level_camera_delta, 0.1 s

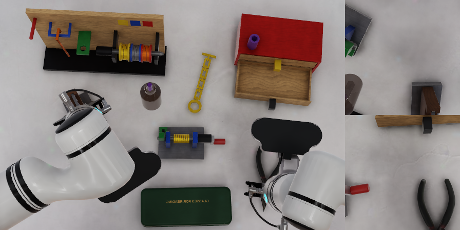R 168 903 104, 2 99 14, 99 0 -14, 14. L -158 828 230, -21 90 38, -87 0 -49, 15. Camera 916, 0 96 26, 100 0 0

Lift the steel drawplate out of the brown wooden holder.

R500500500500500500486 L498509503500500500499
